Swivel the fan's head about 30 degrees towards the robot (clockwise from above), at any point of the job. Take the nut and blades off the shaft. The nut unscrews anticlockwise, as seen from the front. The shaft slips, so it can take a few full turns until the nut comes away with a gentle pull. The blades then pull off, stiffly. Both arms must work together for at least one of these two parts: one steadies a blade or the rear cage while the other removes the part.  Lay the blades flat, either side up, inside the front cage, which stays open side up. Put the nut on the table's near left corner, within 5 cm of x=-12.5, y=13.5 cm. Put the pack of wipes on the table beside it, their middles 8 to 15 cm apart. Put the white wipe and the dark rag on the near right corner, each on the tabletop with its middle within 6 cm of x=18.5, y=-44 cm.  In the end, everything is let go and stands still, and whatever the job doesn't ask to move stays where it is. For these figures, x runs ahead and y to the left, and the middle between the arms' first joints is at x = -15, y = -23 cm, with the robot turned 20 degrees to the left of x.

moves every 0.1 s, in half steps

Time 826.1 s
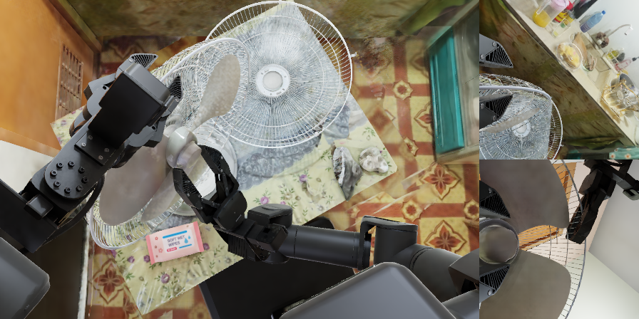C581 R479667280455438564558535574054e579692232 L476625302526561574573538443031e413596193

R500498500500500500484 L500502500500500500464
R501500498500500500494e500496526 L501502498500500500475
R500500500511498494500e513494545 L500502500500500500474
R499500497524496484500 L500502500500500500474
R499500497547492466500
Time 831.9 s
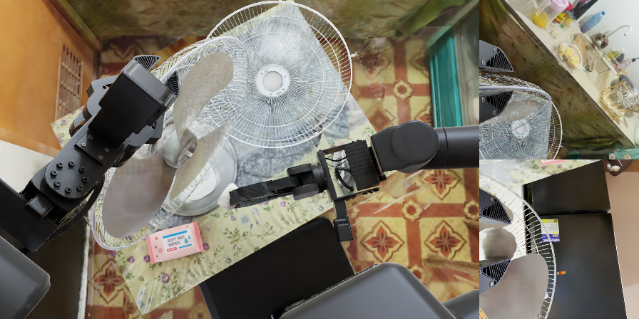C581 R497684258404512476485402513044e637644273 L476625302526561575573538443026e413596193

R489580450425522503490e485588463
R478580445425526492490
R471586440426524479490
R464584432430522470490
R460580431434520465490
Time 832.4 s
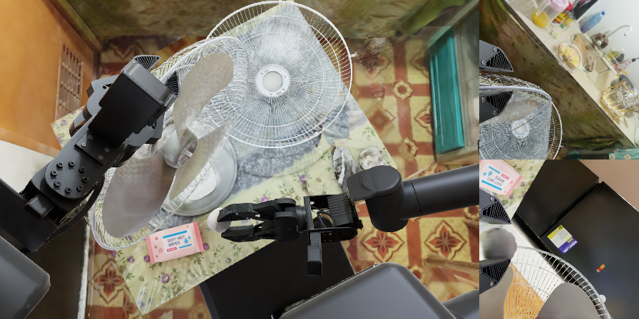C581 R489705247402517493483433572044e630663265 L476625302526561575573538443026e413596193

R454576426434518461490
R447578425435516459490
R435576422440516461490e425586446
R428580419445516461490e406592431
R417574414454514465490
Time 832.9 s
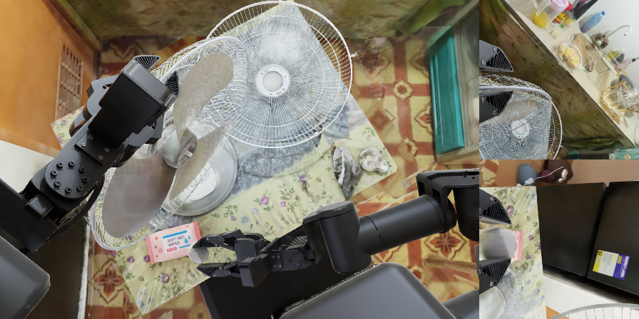C581 R474728229414549490481486597044e612681254 L476625302526561575573538443026e413596193

R412568416467510471490
R406562416483504479490
R401560416494498484490
R412562421497496486490
R423566430501498487490
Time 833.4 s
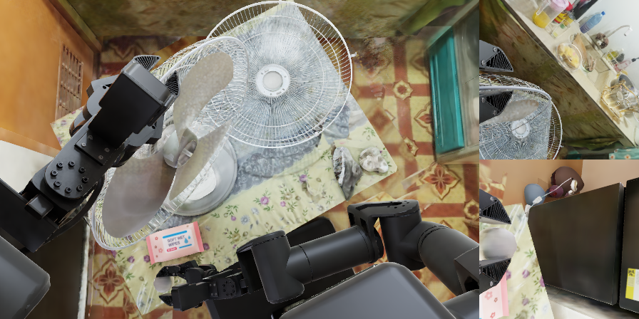C581 R453742212422561486483500598044e583691241 L476625302526561575573538443026e413596193

R455570457501498492490
R482570475
R501556492
R504538491
R499514491
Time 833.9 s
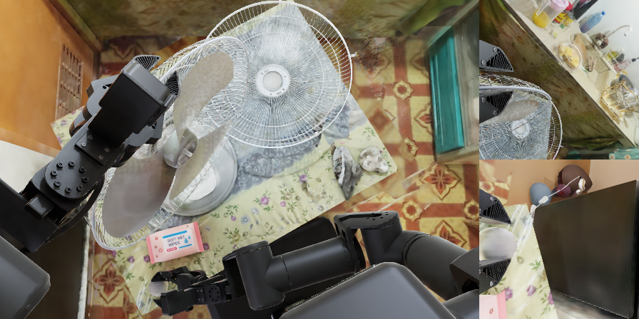C581 R447756207425564487482499598044e574691236 L476625302526561575573538443026e413596193

R503506493
R501500492
R501500492
R501502494
R501502494
R502500496
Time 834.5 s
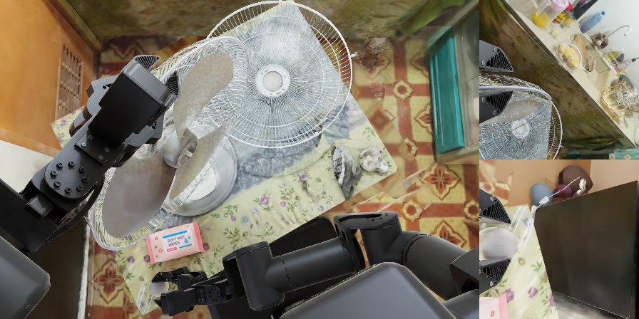C581 R447757206425564486482500598044e574691235 L476625302526561575573538443026e413596193

R502500496
hold
hold
hold
hold
R500500500500500500540
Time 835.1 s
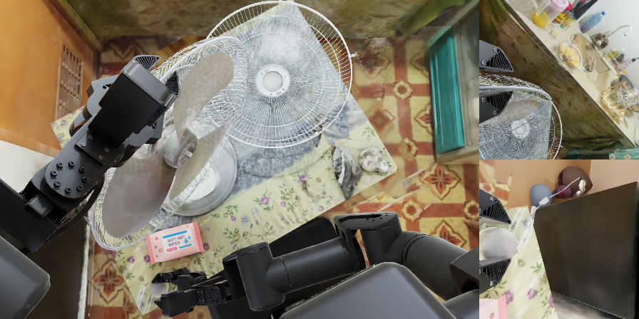C581 R447757206425564486482500598045e574691235 L476625302526561575573538443026e413596193

R500500500500500500540
R502492501500500500540
R504484502500500500523
R515444506500500500509
R525408513
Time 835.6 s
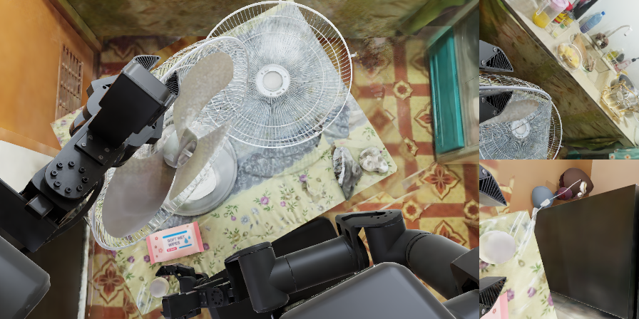C581 R450753205426565486481500598086e576691236 L476625302526561575573538443026e413596193

R545398541498502510500
R567410566498504514500
R588436588499504513500
R588438590497504516500
R585438595503506519500
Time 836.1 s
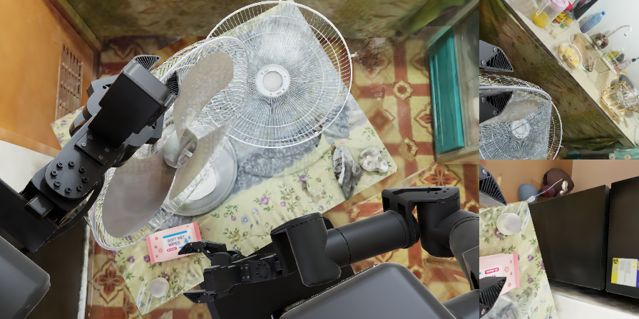C581 R468730223417554486484500599087e603686248 L476625302526561575573538443026e413596193

R582434594509506519500
R570422591518508523500
R563414592528510527500e603446509
R552406586535512530500e589450497
R545404583539516530500
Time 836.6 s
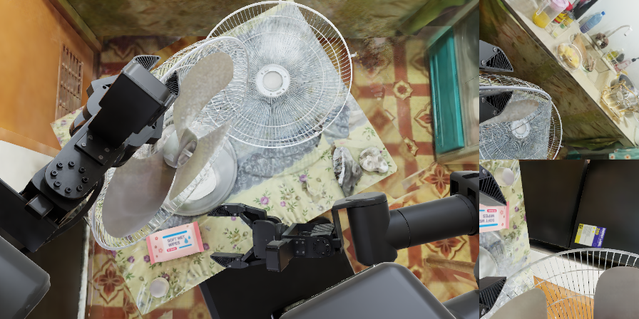C581 R484707246406533505496474596087e628674253 L476625302526561575573538443026e413596193

R533402575543516532500
R525402569545516532500
R520406565545516532500
R518406564546516531500
R511412566543516527500e502500494
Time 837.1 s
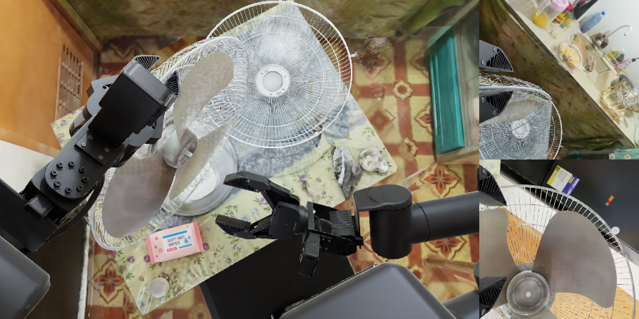C581 R489681264403498525522439576087e635668254 L476625302526561575573538443026e413596193

R502412566540514528500e493508497
R485432555524510519500
R470450544512506507500
R472462529505502504500
R481474520
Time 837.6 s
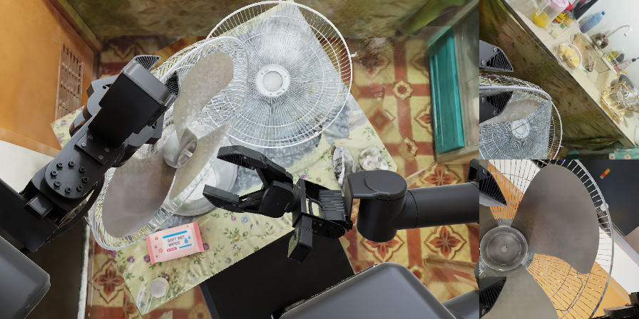C581 R485668274406483529533431565087e631670256 L476625302526561575573538443026e413596193

R489488510
R496494505
hold
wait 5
R483500514
R467504525
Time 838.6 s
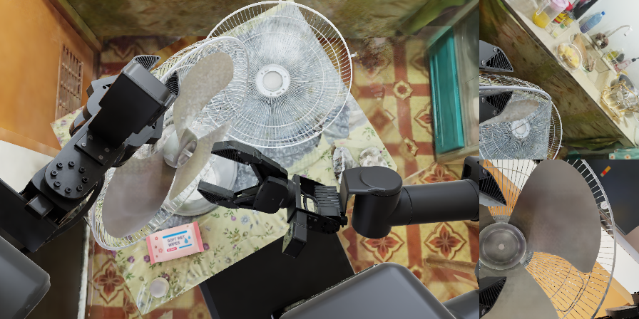C581 R482667276406482529533431565087e628672257 L476625302526561575573538443026e413596193

R459504530
R458504532499502502500
R468500523
R479500513
R491500507
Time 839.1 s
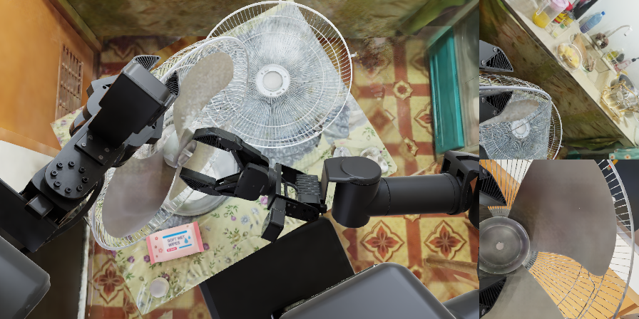C581 R475668282406482530534432565087e620675259 L476625302526561575573538443026e413596193

R497498503
hold
hold
R499500497500498500460
R499498497500498500460
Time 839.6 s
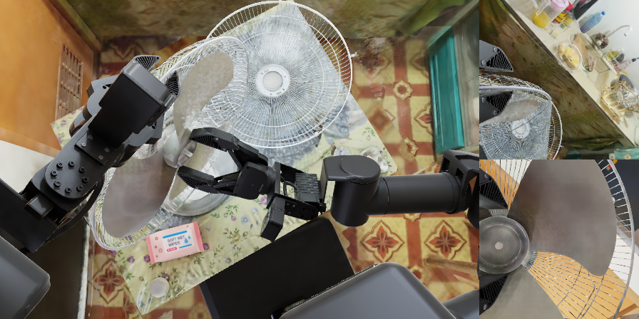C581 R474668282406482530534432565077e620675259 L476625302526561575573538443026e413596193

R500500500500500500460
R500498500500500500460
R503498499494502504460
R505498498491502507460
R509498495493500506490
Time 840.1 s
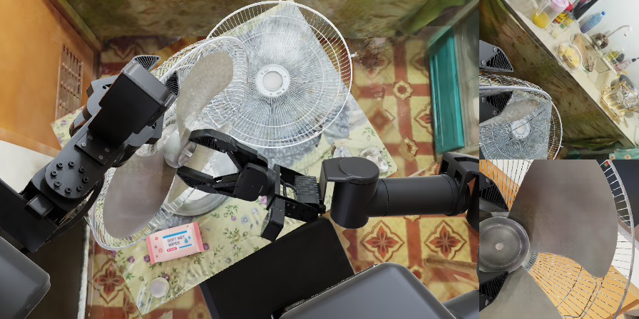C581 R474668282407481531536435567074e620676258 L476625302526561575573538443026e413596193

R512496492
R516496489
R519496486
R522494483
R528494480
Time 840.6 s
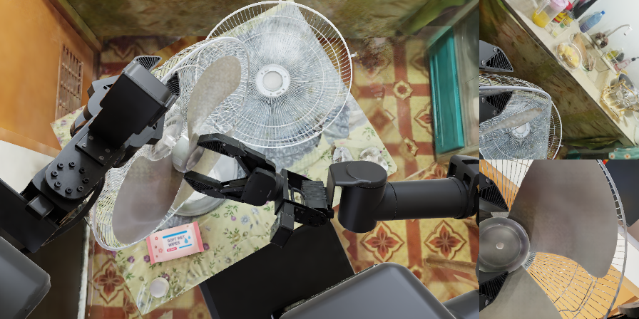C581 R479668279407481531536436568074e624674257 L476625302527561575573538443026e413596193

R532494477
R533494475
R527496477
R523496482
R514496488
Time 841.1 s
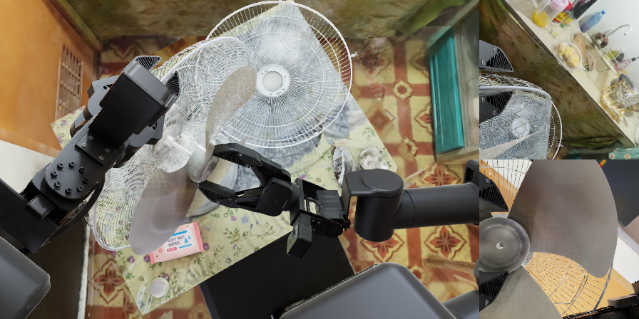C581 R485667275407481531536436568074e630672255 L476625302527561575573538443026e413596193

R505498493e505502489
R502498496
R501496498
R499496497
R499496497
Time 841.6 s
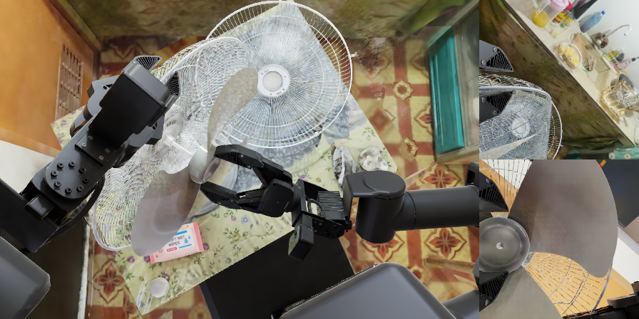C581 R485667275407481531536436568074e631672254 L476625302527561575573538443026e413596193

R499496497
hold
hold
R517498490 L500500500500500500525
R532496481498502499490 L500500500500500500525
R572514499485510489490 L502498501500500500521
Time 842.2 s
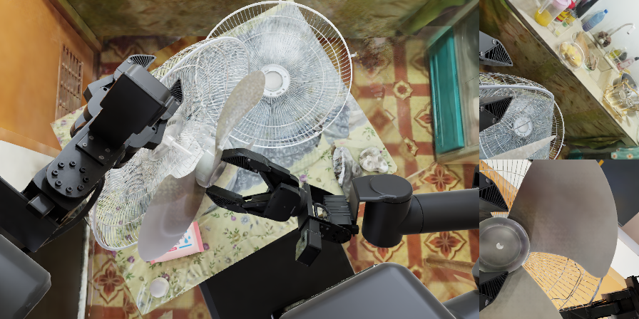C581 R490666273407482533537437569074e635667253 L476627302526562574573537443044e413596192

R603532518471518481490 L504492502503500499509
R620542534465522476490 L498480490
R623544538463524475490 L491470475
R625544543464524473490e568358503 L478446445
R623544542464524473490e548338516 L469428419
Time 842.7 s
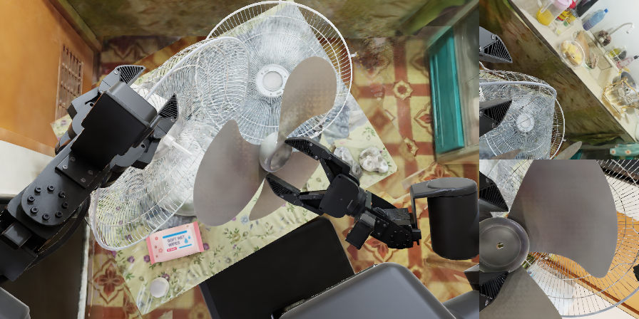C581 R521677283416515553542455579074e654638251 L473621293527563573573536442050e413598184

R623544542464524473490 L454448404518492493500
R623544544464522473490 L445480396530486485500
R622542550464522473490 L442524388535482480500
R622544557464524472490e459328515 L442536392540480478500
R617548568463526469490e449354508 L444554393536480476500
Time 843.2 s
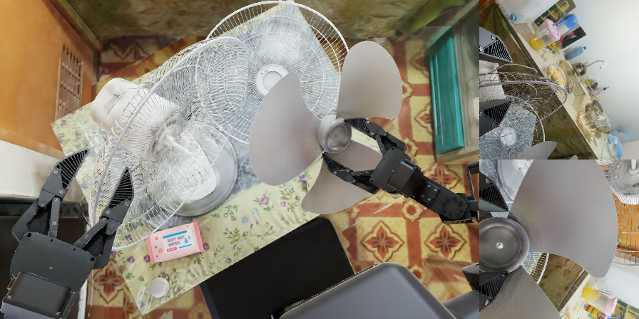C581 R552689295437553557552475582074e652597256 L459621267524536590585537463050e425629142

R609550571461524470490 L447560396535478474500
R589542593464524473490 L454572400529478469500e800710400
R574538612468524473490 L458584401526478465500e841654451
R531534626473518477490 L463602408516480459500e814570478
R500536633476516481490 L471622416505482454500e744468470
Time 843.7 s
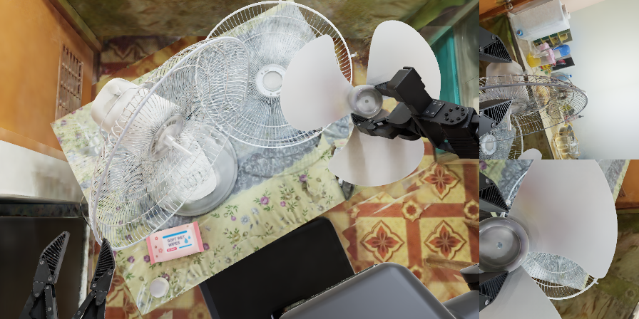C581 R570701316462581545564488576074e644584260 L448637246515514598596523482050e484665121

R460544622480514487490 L477610462498486460500
R439560607481512489490 L485600496495490467500
R416576579482508490490e367536613 L498554534500494480500e473486486
R407584560487504490490 L505524554501498492500e435492485
R396586540488502493490 L514508548
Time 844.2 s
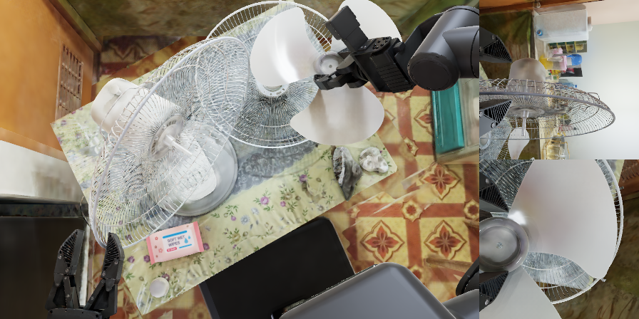C581 R552717343475591534572493569074e614595287 L445656247510512599600501490050e492657117

R391586531492502494490 L507506529
R388584528493502495490 L503500514e461476483
R388584528493502495490 L499498506e463458475
R405588522495502496490 L503506499
R423594517494502498490e414602502 L501504498
